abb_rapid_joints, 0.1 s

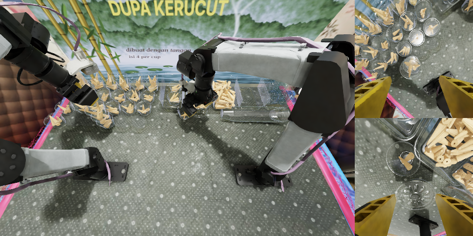R joints 45 106 86 -71 0 8, 238 -70 108, -2 -1 -100, 60 -80 0, 74. L joints 15 72 76 -85 12 50, 217 335 215, 20 -15 -97, -58 -81 1, 90. Camera -82 5 557, 52 2 -85, 3 -100 -1
T_ROB_R: MoveAbsJ [44.9,106.1,86.2,-71.3,-0.3,8.4], vmax, fine, tool0;
T_ROB_R: g_MoveTo 74.3;
T_ROB_L: MoveAbsJ [15.2,72.2,75.8,-84.8,11.5,49.8], vmax, fine, tool0;
T_ROB_L: g_MoveTo 89.8;

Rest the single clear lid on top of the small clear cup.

T_ROB_R: MoveAbsJ [47.4,112.6,95.7,-73.8,-0.3,35.7], vmax, fine, tool0;
T_ROB_R: g_MoveTo 69.7;
T_ROB_L: g_MoveTo 90.2;
